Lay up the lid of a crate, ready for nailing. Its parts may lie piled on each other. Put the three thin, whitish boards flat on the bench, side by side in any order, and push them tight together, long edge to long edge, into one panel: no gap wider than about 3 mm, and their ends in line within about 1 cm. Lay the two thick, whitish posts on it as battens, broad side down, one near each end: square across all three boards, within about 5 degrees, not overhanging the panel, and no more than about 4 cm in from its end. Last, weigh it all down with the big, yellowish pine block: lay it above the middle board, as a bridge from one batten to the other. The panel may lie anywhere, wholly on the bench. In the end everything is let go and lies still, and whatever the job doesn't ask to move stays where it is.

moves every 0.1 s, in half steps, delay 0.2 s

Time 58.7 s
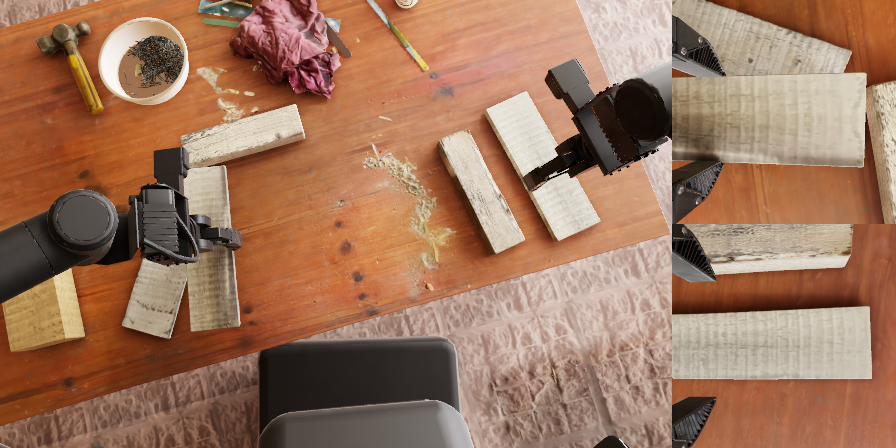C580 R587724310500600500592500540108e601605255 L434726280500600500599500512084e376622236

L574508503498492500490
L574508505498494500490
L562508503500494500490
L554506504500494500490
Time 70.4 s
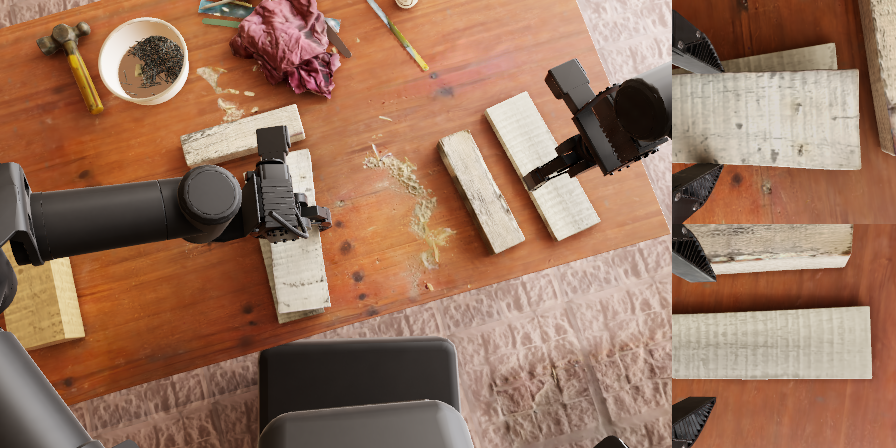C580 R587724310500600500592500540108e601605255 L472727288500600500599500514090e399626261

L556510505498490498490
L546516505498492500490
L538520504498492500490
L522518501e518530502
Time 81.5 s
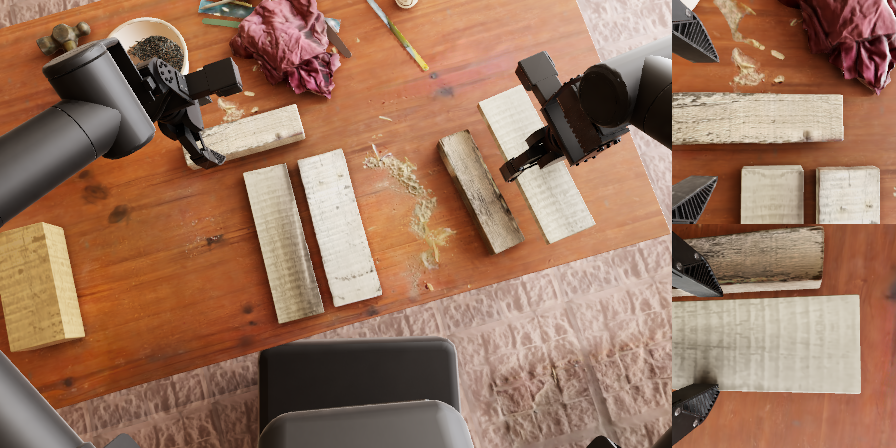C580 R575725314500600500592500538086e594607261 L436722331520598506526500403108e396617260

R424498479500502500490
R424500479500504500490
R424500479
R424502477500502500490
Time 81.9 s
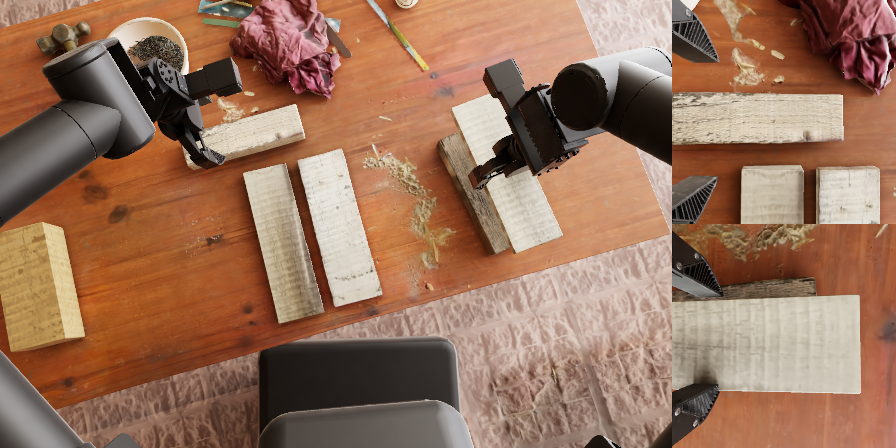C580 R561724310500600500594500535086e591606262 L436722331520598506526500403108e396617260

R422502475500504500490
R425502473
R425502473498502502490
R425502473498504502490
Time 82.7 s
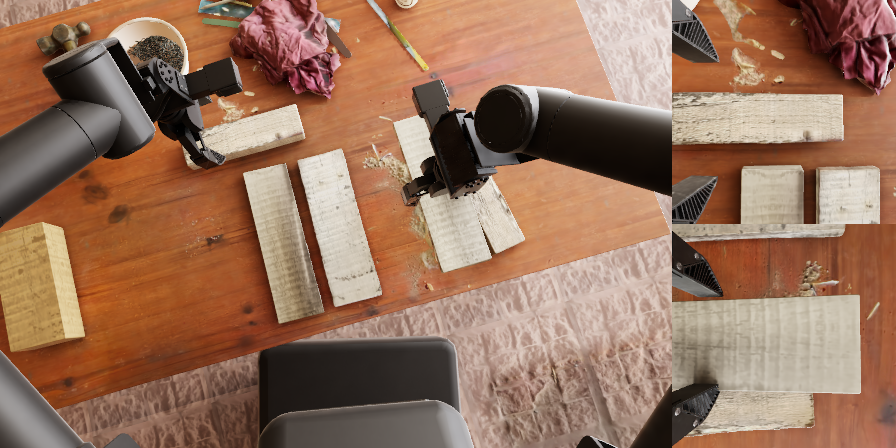C580 R535723303499600500596501528086e583606266 L436722331520598506526500403108e396617260

R446520478
R456528481498502500490
R462532483e485536508
R477524487e497534506
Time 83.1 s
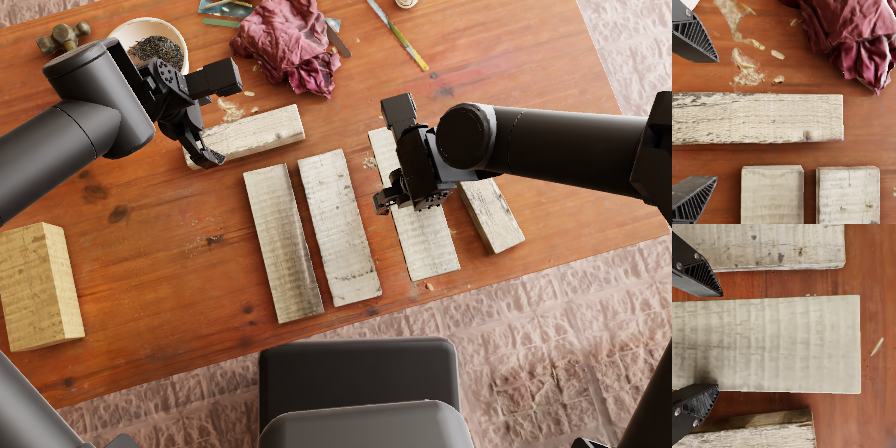C580 R522727299500600500597500526086e576608269 L436722331520598506526500403108e396617260

R487524492
R492524497
R492524497
R495522493
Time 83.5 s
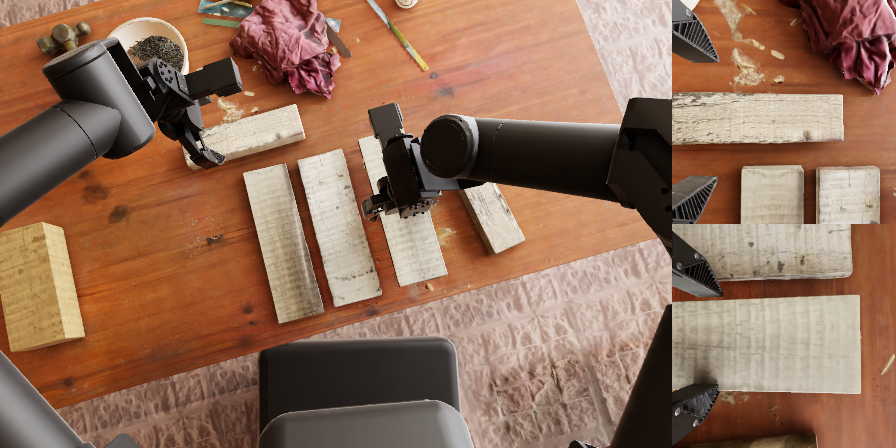C580 R518732297500600500597500525086e574614270 L436722331520598506526500403108e396617260

R496518496e504522500
R496518496e506524499
R495516495
R496514496
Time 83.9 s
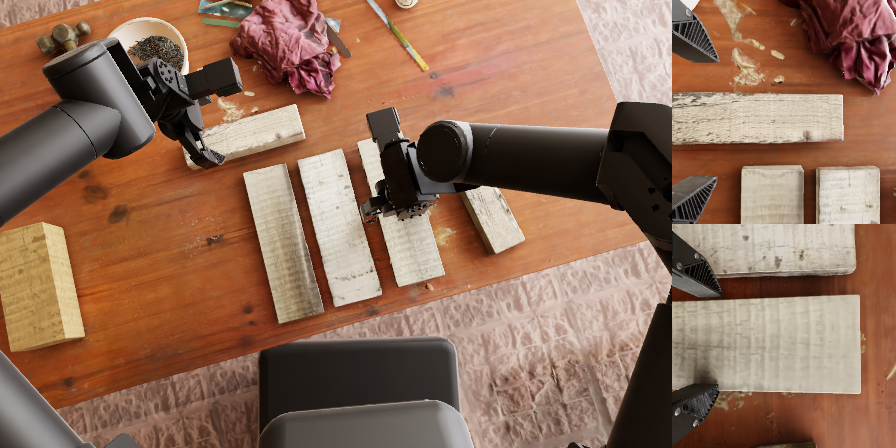C580 R518735297500600500597500525086e573617271 L436722331520598506526500403108e396617260

R495512495
R494508497
R494504497
R496502498
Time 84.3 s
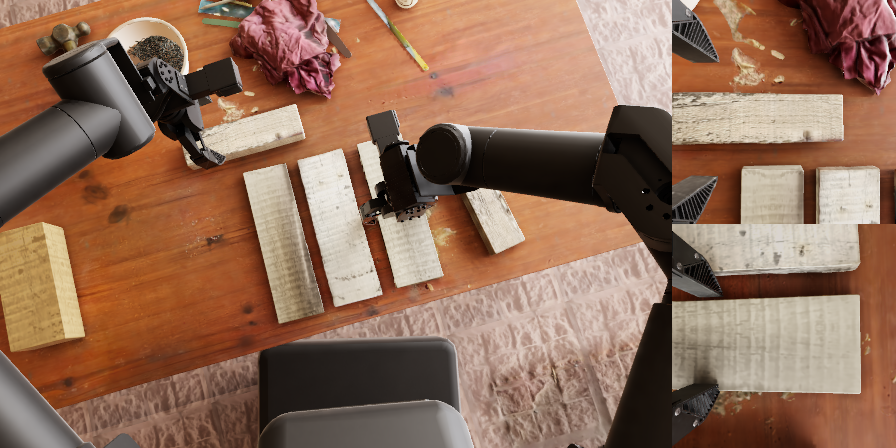C580 R517738297500600500597500525086e574619271 L436722331520598506526500403108e396617260

R496502496
R496502496
R496502498
hold
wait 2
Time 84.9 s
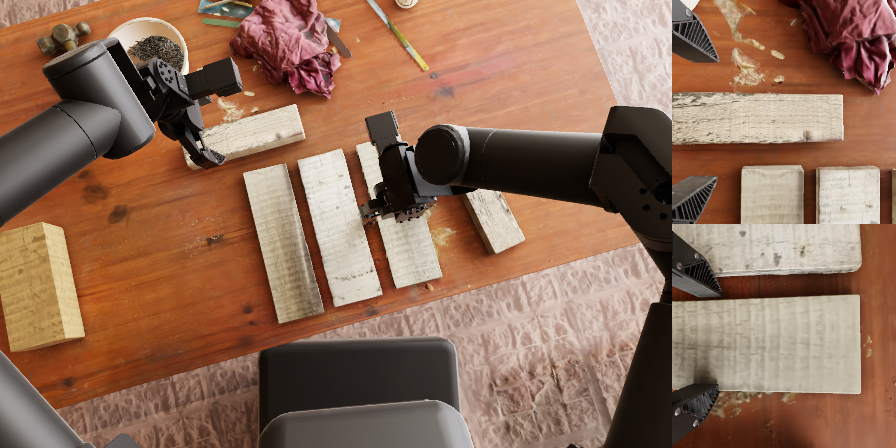C580 R517738297500600500597500525086e573620271 L436722331520598506526500403108e396617260

hold
R500500500500502500522
R500500500500502500522
R500500498500500500520
R502500498500500500510
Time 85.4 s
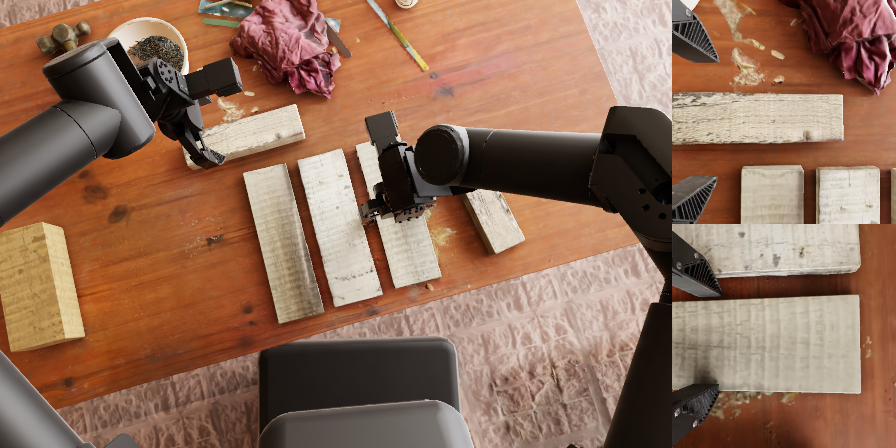C580 R517738297499600500597501525092e573620271 L436722331520598506526500403108e396617260

hold
hold
hold
hold
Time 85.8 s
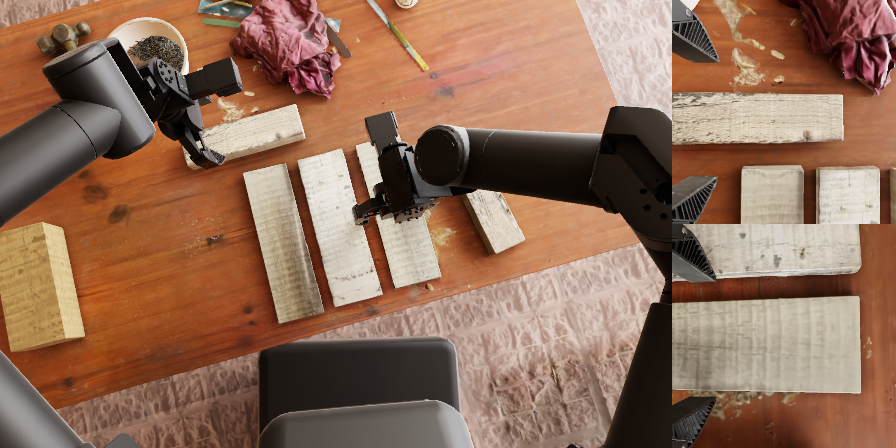C580 R517738297499600500597501525108e574620271 L436722331520598506526500403108e396617260

R498502500499500506500
R496502500499500512500
R482504496495500522500
R469504490493500529500
R465504490494500519500
R465504492497502510500
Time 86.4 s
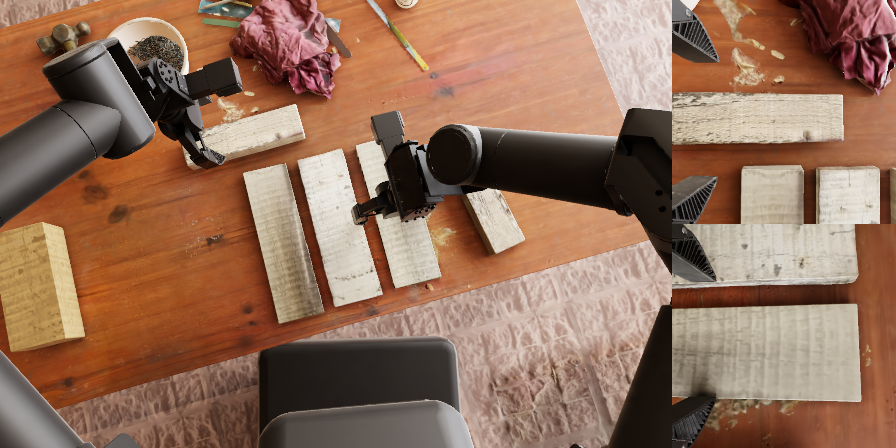C580 R515738296490600498596510525108e576620270 L436722331520598506526500403108e396617260

R471500493
R477500493
R475500491
R471500491
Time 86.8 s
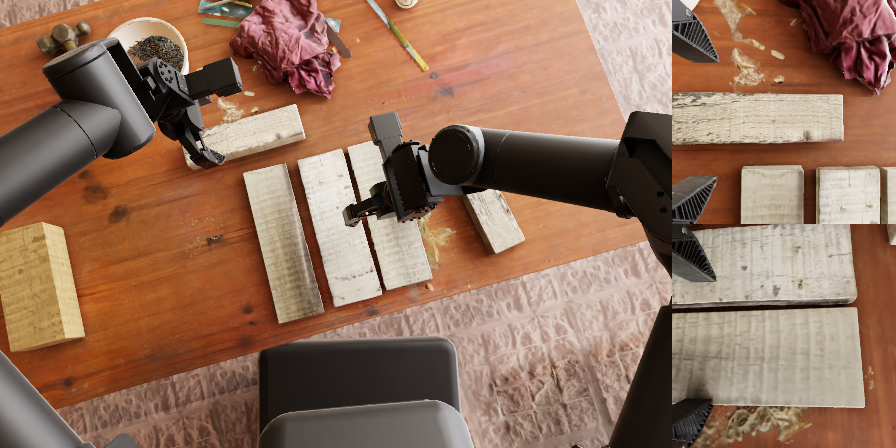C580 R509739295481598496595519524108e577622270 L436722331520598506526500403108e396617260

R475500491
R479500493
R481500494
R481500494
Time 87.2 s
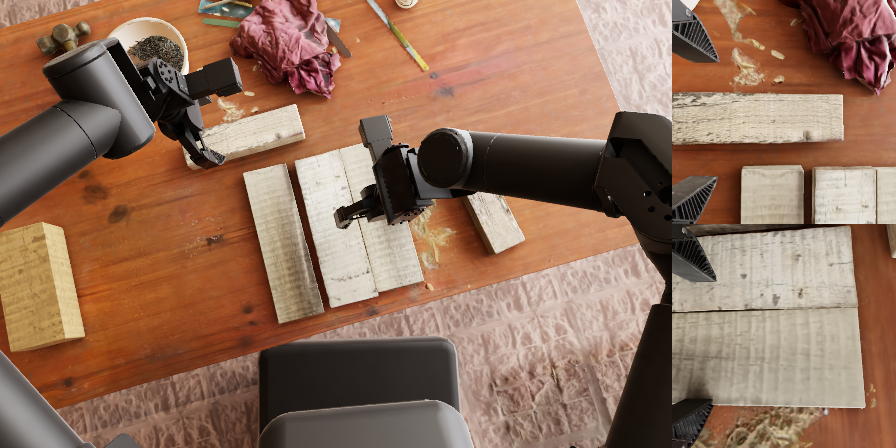C580 R505739294481598496595519524108e575623270 L436722331520598506526500403108e396617260

R481500494
R483500494
R486500496
R492500497
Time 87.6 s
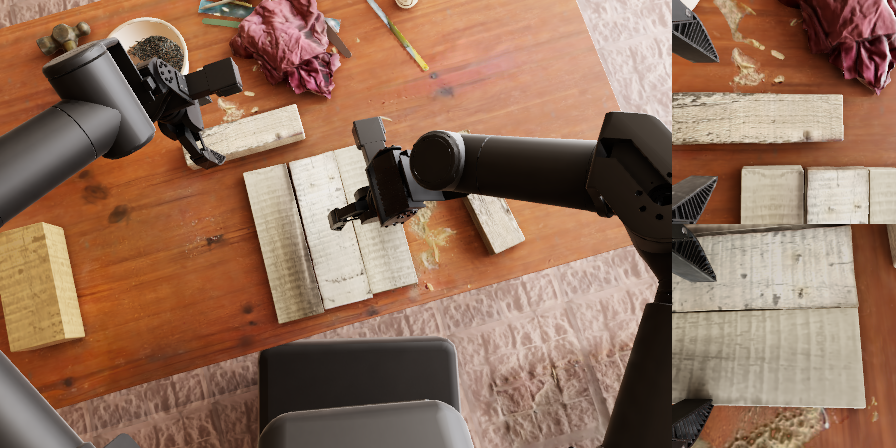C580 R502739293481598496595519524108e574623271 L436722331520598506526500403108e396617260

R494500497
R494500497
R494500497
R494500497
R496500498
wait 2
R504490500
R510480503
R519454506
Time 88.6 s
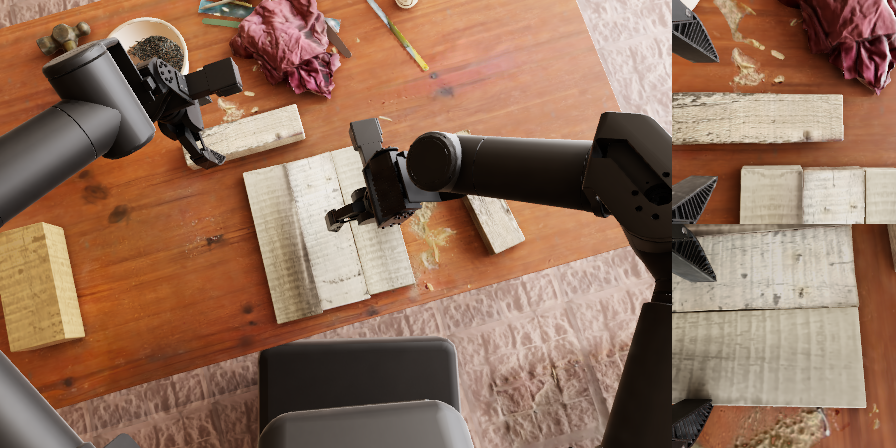C580 R501739293481598496595520524108e573623271 L436722331520598506526500403108e396617260

R529436509502498498500
R547442514506496497500
R561456511509496495500
R573474509511496493500
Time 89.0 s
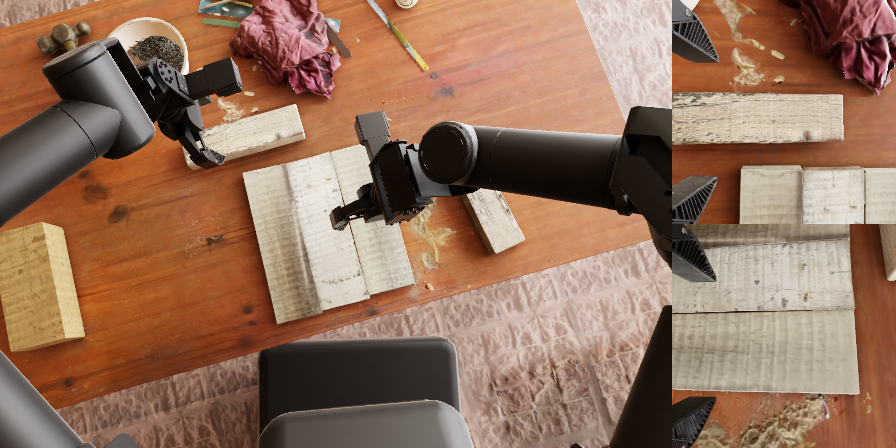C580 R504730293481598496595520525108e578618269 L436722331520598506526500403108e396617260

R578482507511496493500
R580486505509496495500
R582486506509496495500
R582488506511496495500
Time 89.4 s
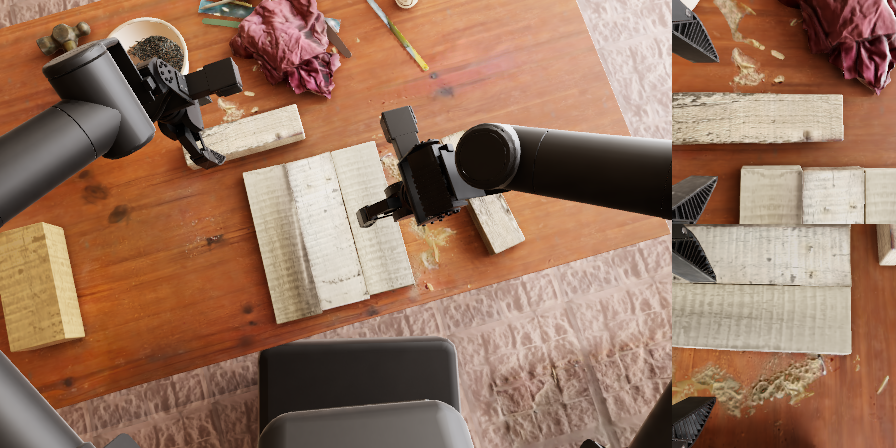C580 R517725294484599502594515530108e588613265 L436722331520598506526500403108e396617260

R580490503511496493500
R580494503509498493500
R580496503509498495500
R570498504508498497500
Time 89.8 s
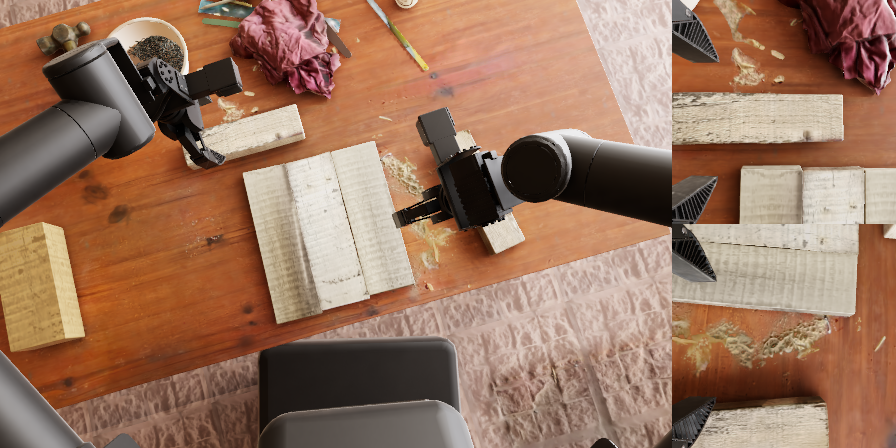C580 R532723295487599508593510534108e598610258 L436722331520598506526500403108e396617260

R560498501506498497500
R554498500506498497500
R552498502506498497500
R534498500
